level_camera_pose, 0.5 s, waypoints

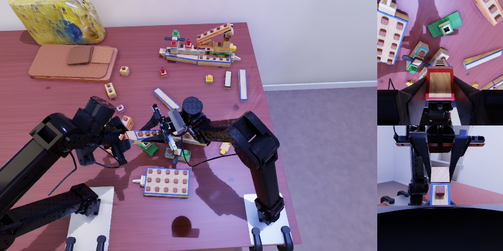R -153 672 319, -89 -4 -44, -43 -17 89, 31. L -185 635 297, 35 87 34, -43 -17 89, 31. Camera 851, 0 88 47, 100 0 0
R462668330411496456457483589031 L454659324535587534457483589031

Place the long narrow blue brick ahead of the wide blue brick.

R462668329411496455457482588000 L454659324536587534457483589050
